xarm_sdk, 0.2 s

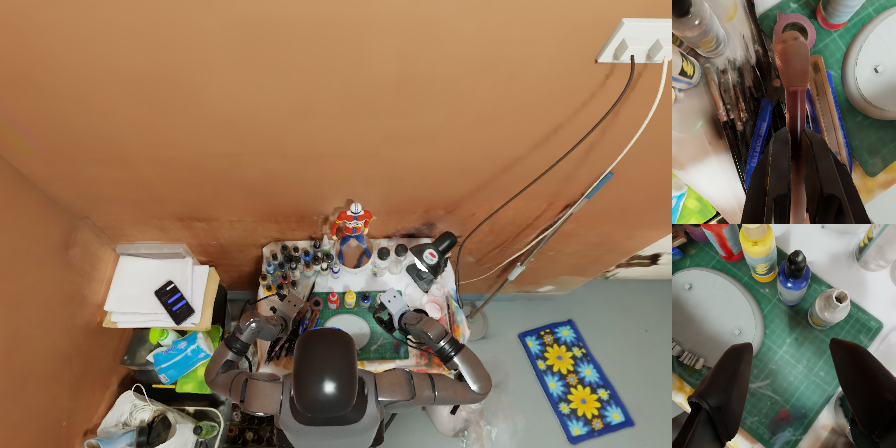R 224 -166 121, 47 40 -79, 61 -79 -3, 49. L 223 94 85, 36 -35 -87, -62 -79 6, 7. Camera -85 1 1197, 49 -3 -87, -5 -100 1
right.set_servo_cartesian([223.9, -165.9, 121.4, -177.7, -37.8, 36.4])
right.set_gripper_position(512)
left.set_servo_cartesian([223.2, 93.9, 85.2, 176.1, -29.9, -36.2])
left.set_gripper_position(72)

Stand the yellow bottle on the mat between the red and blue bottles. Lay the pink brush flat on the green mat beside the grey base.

right.set_servo_cartesian([221.4, -231.5, 148.3, -181.2, -46.4, 25.3])
right.set_gripper_position(518)
left.set_servo_cartesian([211.7, 24.7, 88.4, 174.2, -30.4, -43.5])
left.set_gripper_position(0)
